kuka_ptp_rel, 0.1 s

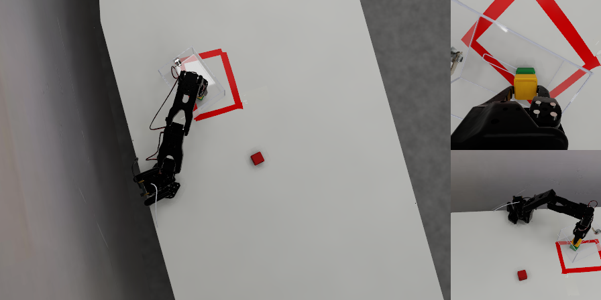R joints -51 42 -44 91 -98, 172 197 61, 1 1 -100, 64 -77 0, 30. Camera 137 -77 1324, 3 7 -100, 92 -40 0

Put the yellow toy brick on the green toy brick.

PTP_REL {A1 0.05, A2 0.58, A3 -0.08, A4 -0.51, A5 0.02}
GRIP(24.8)
